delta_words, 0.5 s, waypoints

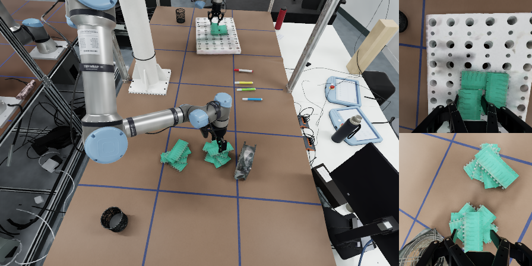R 104 928 568, -1 99 -15, -35 14 93, 87. L 143 908 1803, -7 99 -11, 100 7 4, 60. Camera 1004, 1 82 58, 100 -1 0

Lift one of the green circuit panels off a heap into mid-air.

R left 2 down 2 near 2 tipaway 0 close 2 L right 0 tipaway 0 close 34
